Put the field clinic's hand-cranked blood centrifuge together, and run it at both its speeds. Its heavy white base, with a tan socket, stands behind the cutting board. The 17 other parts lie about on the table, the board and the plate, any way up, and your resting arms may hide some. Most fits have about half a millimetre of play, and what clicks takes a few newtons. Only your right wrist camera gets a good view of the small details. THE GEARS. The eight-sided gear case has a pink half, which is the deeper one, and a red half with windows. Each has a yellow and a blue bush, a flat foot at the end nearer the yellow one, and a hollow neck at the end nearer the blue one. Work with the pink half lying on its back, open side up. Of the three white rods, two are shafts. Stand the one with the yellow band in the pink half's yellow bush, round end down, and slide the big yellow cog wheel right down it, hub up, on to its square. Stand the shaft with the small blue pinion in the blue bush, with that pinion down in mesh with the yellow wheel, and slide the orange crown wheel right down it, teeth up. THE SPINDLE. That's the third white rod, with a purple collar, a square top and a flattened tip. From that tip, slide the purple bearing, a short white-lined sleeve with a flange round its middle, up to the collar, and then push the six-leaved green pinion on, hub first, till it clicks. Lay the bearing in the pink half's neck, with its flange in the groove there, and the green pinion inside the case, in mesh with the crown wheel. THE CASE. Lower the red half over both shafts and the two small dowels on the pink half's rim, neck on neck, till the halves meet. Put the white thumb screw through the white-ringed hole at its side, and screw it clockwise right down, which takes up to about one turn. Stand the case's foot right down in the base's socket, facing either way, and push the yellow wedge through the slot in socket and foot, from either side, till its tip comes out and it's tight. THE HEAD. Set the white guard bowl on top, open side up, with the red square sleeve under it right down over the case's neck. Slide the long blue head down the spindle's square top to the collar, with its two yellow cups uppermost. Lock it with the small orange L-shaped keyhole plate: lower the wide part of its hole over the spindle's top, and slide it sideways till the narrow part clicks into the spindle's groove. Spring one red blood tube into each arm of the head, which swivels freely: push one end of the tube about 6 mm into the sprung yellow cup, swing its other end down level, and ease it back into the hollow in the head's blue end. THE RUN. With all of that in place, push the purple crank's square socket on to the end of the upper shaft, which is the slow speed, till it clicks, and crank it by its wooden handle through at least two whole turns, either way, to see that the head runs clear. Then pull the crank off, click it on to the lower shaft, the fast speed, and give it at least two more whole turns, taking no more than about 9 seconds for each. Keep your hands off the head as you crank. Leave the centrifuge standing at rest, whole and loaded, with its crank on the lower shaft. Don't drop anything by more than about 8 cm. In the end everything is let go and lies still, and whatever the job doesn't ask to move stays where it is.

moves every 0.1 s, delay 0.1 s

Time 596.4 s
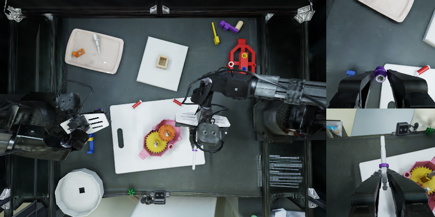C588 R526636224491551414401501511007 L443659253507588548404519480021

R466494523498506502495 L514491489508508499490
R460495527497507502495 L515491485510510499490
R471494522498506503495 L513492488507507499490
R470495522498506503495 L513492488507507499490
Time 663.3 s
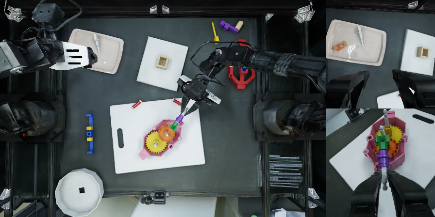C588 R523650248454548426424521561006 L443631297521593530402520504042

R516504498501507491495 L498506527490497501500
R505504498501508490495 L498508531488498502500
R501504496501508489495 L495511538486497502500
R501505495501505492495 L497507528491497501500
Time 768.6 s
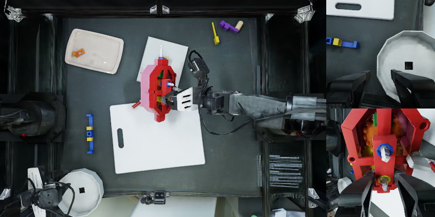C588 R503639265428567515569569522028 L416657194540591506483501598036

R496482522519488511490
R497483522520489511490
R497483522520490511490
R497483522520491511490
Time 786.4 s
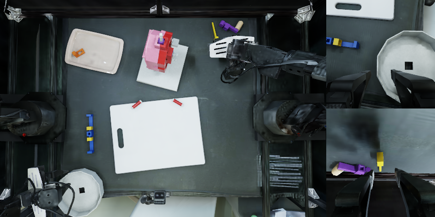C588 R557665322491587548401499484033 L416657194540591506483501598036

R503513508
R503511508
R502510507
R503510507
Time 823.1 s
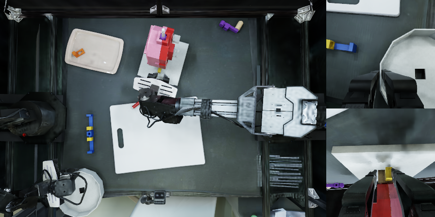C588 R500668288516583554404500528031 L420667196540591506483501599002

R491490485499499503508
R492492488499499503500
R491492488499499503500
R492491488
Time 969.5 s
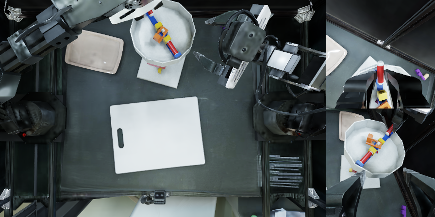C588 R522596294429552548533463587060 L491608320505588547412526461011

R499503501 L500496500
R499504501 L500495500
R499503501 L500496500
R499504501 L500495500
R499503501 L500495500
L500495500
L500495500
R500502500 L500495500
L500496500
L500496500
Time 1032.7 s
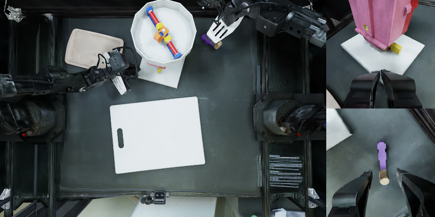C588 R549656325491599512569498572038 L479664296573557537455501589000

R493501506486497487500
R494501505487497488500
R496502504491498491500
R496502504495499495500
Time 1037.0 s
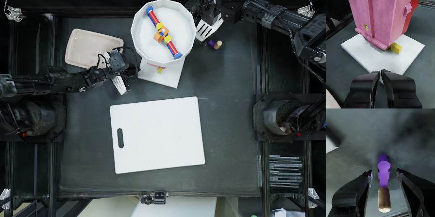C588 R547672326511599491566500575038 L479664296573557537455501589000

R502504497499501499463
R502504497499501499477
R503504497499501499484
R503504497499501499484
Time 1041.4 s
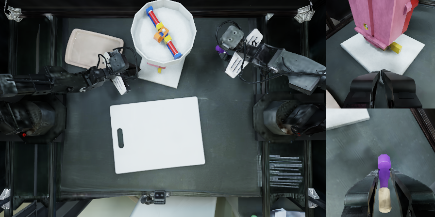C588 R555653307461580546553479582018 L479666296573558536455501589000

R489488485511490517490 L508513505
R487489484510489517490 L508509506
R485489484509489517490 L506506507
R483489486509490518490 L503509506
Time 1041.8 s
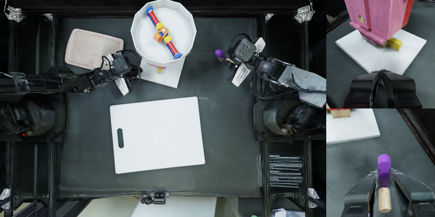C588 R551648301440563549548479585017 L481669296575556536457500590000

R480489488508490518490 L500510505
R478489489506490518490 L499511504
R475491491503489518490 L498511503
R474493494501489519490 L497511503498499503500
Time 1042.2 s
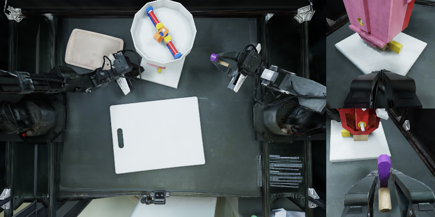C588 R544643297423545546542481589018 L482669297576553537457500590000

R473495498498490519490 L496511502498499503500
R472496500496490519490 L495511502498499503500
R473498504495491517490 L495511502498499503500
R475497508495493514490 L495511502498499503500
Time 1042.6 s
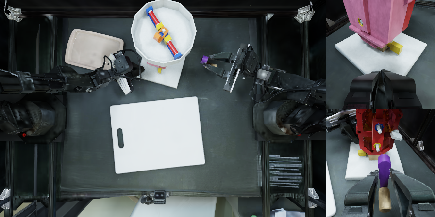C588 R534641295409525533532493595017 L483669297576553537457500590000

R480498508496495511490 L495511502498499503500
R484499507498497507490 L495511502498499503500
R487501506498498505490 L495511502498498503500
R488501507498499503490 L495511502498499503500
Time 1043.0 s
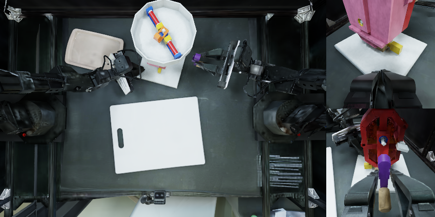C588 R528640297405517527528499596017 L483669297576553536457500590000

R489501505498499503490 L495511502498499504500
R491501504 L495511502498499504500
R491500503 L495511502498499503500
R490500503 L494511502498499503500
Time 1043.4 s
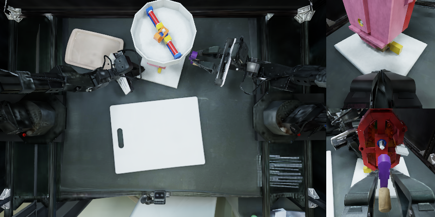C588 R526640299405516527527501596017 L483669297576553536457500590000

R490501502 L494511502499498503500
R493502502 L495510502499498503500
R495502501 L495511502499499503500
R497502502 L495510501499499503500
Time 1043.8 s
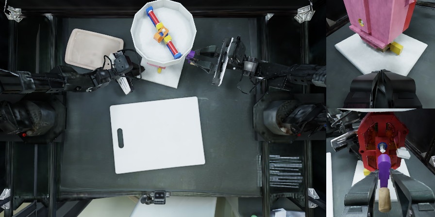C588 R524640299405515527527501596017 L483669297576553537456501590000

R497502501 L495511501498499504500
R497501501 L495510501498499504500
R497501501 L495511501498499504500
R497501501 L494510501499499503500
R497501501 L494510501499499503500
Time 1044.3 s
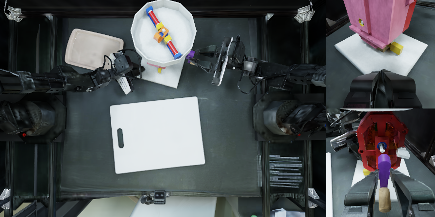C588 R524640299405515527527501596017 L483669297576553537456501590000

R497501501 L495510501499499503500
R497501501 L495510501499500504500
R497501501 L495510501499500504500
R497501501 L494511501499499504500
R498500500 L494511501499499504500
L495511501498500504500
L494511501498499503500
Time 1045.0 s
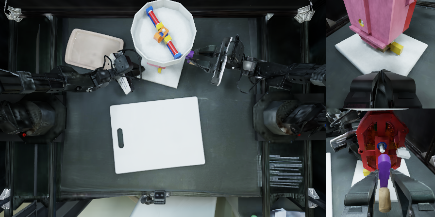C588 R524640299405515527527501596017 L483669297576553537456500590000

L494511501498499504500
L495510501498499503500
L495510501498499503500
R499499500503499499490 L495510501498499503500
R500499500506499498490 L495510501498499503500
R499498500512500496490 L495510501498499503500
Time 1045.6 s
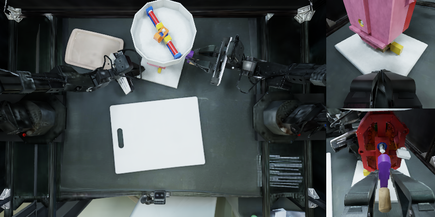C588 R523640299405515526527499596017 L483669297576553537456500590000

R498497500517500494490 L495510501498499503500
R498495500519500494490 L495510501498499503500
R499494500520500494490 L495510501498499503500
R499493501520500494490 L495510501498499503500
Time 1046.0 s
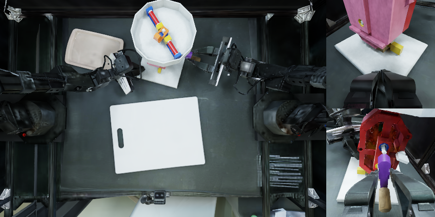C588 R522640300406516530525476594017 L483669297576553537456500590000

R499494500520500493490 L495510501499499503500
R499494500520500493490 L495510501498499503500
R499494500520501494490 L495510501498499503500
R498495501516501495490 L495510501498499503500
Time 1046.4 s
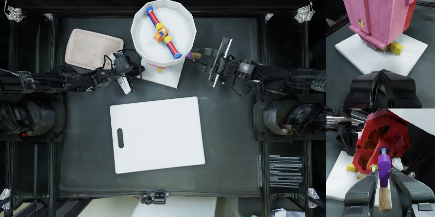C588 R522639300407516533522453586017 L483669297576553537456500590000

R498496500513500496490 L495510501499499503500
R496496501509500497490 L495510501499499503500
R494496503506500498490 L495511501498499503500
R494496502504500499490 L495510500498499503500
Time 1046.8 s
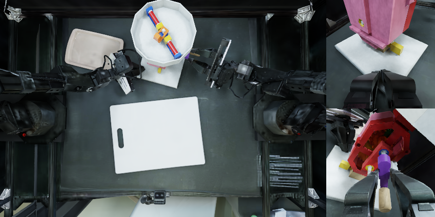C588 R520638300408515536520440577017 L483669297576553537456501590000

R495498502 L495510501498499504500
R495500501 L495510501499500503500
R496500501 L494511500499500504500
R498500500 L494511501498499504500
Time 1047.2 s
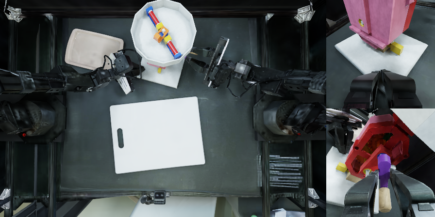C588 R518637301408514536520438576017 L483669297576553537456500590000

L495510501498499503500
L494511501498499503500
L494510501499499503500
L494510501499499503500
L494510501498499503500
L494510501498499503500
L494511500498499504500
L495510501498499504500
L494510500498499504500
L495510500498499503500
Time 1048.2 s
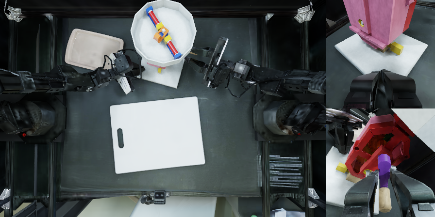C588 R518637301408515536520438576017 L483669297576553537456500590000

L494510500499499503500
R499500501 L494510500499499503500
R498500501500501500490 L494511500498499503500
R496501501 L494510500498500503500
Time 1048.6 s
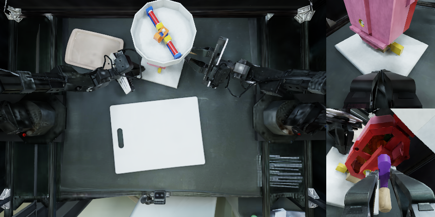C588 R518637301408515536520438576017 L483669297576553537456501590000

R495502501499502499490 L494510500499500503500
R494502500497501500490 L494510500499499503500
R494503500495500501490 L494511500498499504500
R494503501501499500490 L494510500498499504500
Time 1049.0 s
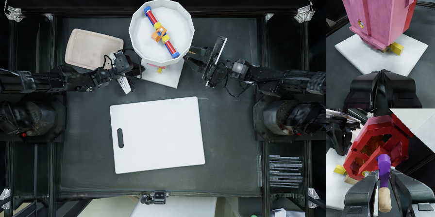C588 R517637301408515537521439576017 L483669297576553537456501590000

R493503501507499498490 L494510500499500504500
R492503502505500498490 L494510500499500503500
R492503504500501499490 L494510500499500503500
R492502503497501500490 L494511500499500503500
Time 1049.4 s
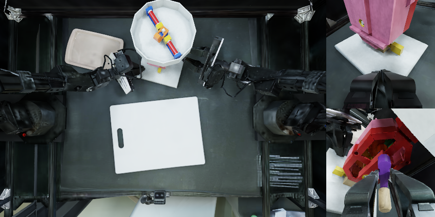C588 R514637301408514537520435573017 L483669297576553537456501590000

R492502503496501500490 L494511500498499504500
R494503503496501501490 L494510500498499504500
R496503503496501501490 L494510500498499504500
R497503502497501500490 L494510500499499503500
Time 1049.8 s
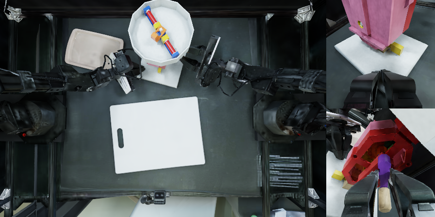C588 R512637302408514537520436575017 L483669297576553537456501590000

R498503502 L495510500499499503500
R498502502 L495510499499500503500
R498503501 L495510499499500503500
R499503501 L494510500499500503500
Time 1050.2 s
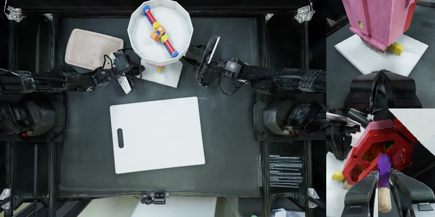C588 R512637302408514537520437575017 L483669298576553537456501590000

R499503501 L494510500499500503500
R499503501 L494510499498500504500
R499503501 L494510499498499504500
R499503501 L494510499498500504500
R499503501 L494510499498500503500
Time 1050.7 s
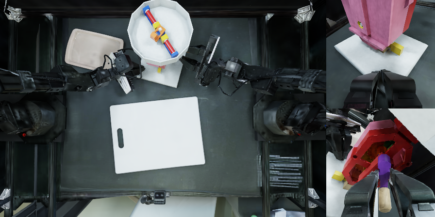C588 R512637302408514537520437575017 L483669297576553537456501590000

R498503501 L495510499499500503500
R498503501 L495510499499499503500
R498503501 L495510499499499503500
R498503501 L495510499498500503500
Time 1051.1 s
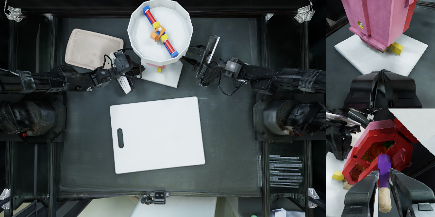C588 R512637302408514537520437575017 L483669298576553537456501590000

R498503501 L495511499499500504500
R498503501 L494511499499500504500
R498503501 L494510499498500503500
R497503502 L495510499498500503500
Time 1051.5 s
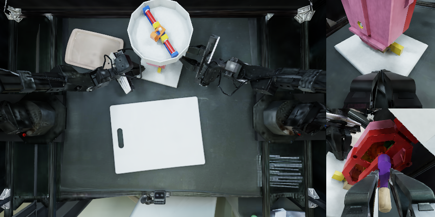C588 R512637302408514537520437575017 L483669298576553537456500590000

R496503502 L494510499498499503500
R495503502 L494510500498499503500
R496503501 L495510499499499503500
R498504501 L494510499499500504500
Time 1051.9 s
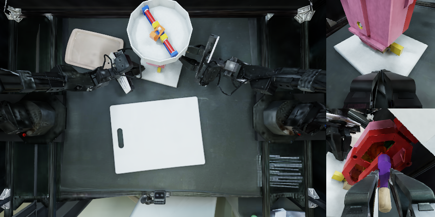C588 R511637302408514537521437575017 L483669298576553537456501590000

R501504500 L495510498498500504500
R504504499 L495510498498500504500
R505504498 L494511498499500504500
R506504498 L495511498499500503500
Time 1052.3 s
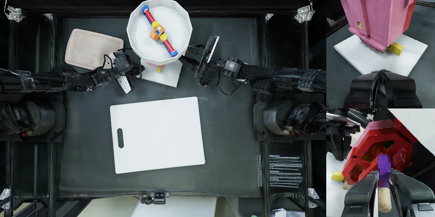C588 R511637302408514537521437575017 L483669298576553537456501590000

R506504498 L495510498499500503500
R505504498 L495510499498500503500
R505503498 L495510499498500503500
R505503498 L495510498499500503500
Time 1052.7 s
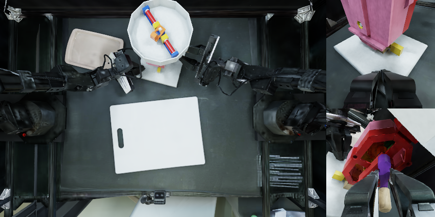C588 R512637302408514537520437575017 L483669298576553537456500590000

R504504498 L495510498498500504500
R504504498 L495510498498500504500
R504504498 L494510498498499504500
R504504498 L495510498499500503500
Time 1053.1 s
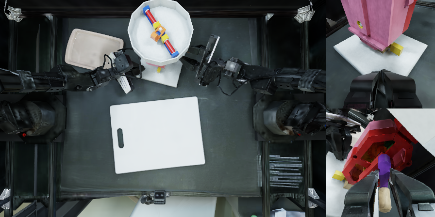C588 R512637302408514537520437575017 L483669298576553537456501590000

R504504498 L495511499499500503500
R504504498 L495511498499500503500
R504504498 L494510498498500504500
R504503499 L494511498498500504500
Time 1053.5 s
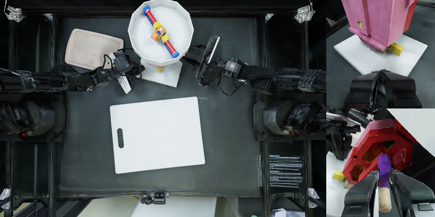C588 R512637302408514537521437575017 L483669298576553537456501590000

R503503499 L494510498499500504500
R502502500 L494510498499500503500
R502502500 L495510499499500503500
R502502500 L495510498498500503500
L495510499498500503500
R501502500 L494510498499500504500
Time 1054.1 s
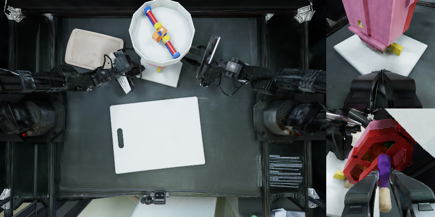C588 R512637302408514537521438576017 L483669298576553537456501590000

R502502501 L494510498498499504500
R501502500 L495510499498499503500
R501502500 L495510498498500503500
R501502500 L494510499499500503500
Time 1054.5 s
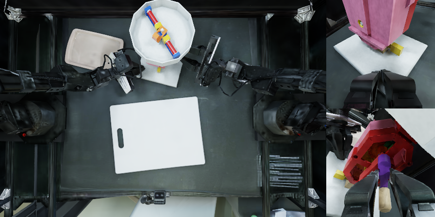C588 R512637302408514537521438576017 L483669298576553537456501590000

R502502500 L495510498499500503500
R502502500499500500509 L495510499499500503500
L495510498498500503500
R500501500500500500533 L494511498498500504500
R500501500500500500533 L495510499499500504500
R502501501497500500521 L494510499498500504500
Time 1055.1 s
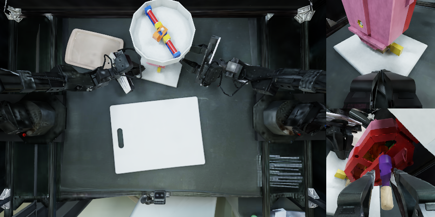C588 R513637302408514536520438576038 L483669298576553537456500590000

R504502502494500501500 L494510499498499503500
R508504504489501503500 L494510499498499503500
R513504506484501505500 L494510499498499503500
R513506507482501506500 L494510499499500503500
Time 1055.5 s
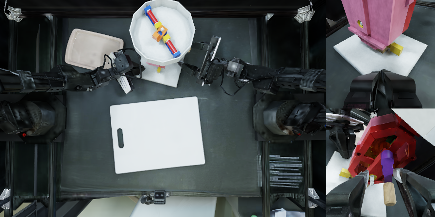C588 R514639302408517534521448582049 L483669298576553537456500590000

R512506508482501506500 L495510499499500503500
R509508507482501505500 L494511498498499504500
R508510506481501505500 L494510499498499503500
R505507505488500503500 L494510498498500503500
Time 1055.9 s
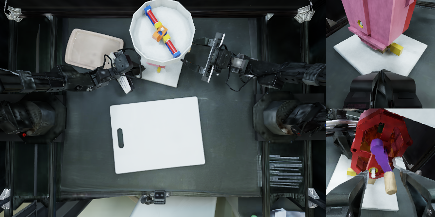C588 R518641304407518531525471592049 L483669298576553537456501590000

R504506505490500503500 L495510499499500503500
R503506505490500503500 L494510499499500504500
R503506506488500503500 L495510499498499503500
R503505507488501503500 L494510499498499504500
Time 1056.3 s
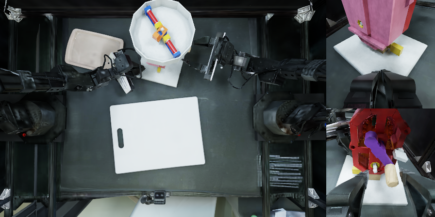C588 R520644304406520528526487596049 L483669298576553537456500590000

R503504508488501504500 L494510499498499504500
R502502507492500503500 L495510498499500503500
R500499507497500502500 L495511499499500503500
R499497506 L494510499499500503500
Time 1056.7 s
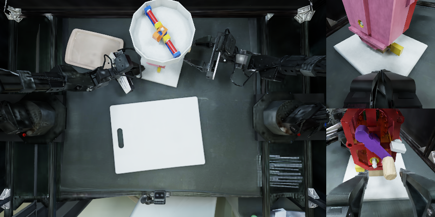C588 R521646305406522526527501596049 L483669298576553537456501590000

R498497504501500501460 L494511498499500504500
R498497505501501502460 L495510499499500504500
R498497505501501502464 L495510499498500504500
R498497505501500501482 L494510498498500504500
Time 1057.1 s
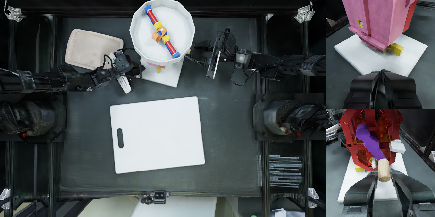C588 R521646305406521526527502596019 L483669298576553537456501590000

R498498504502500501483 L494510499499500503500
R498497505502500501483 L495510499499500503500
R498498504 L494510499499500503500
R498498504 L494510499498500503500
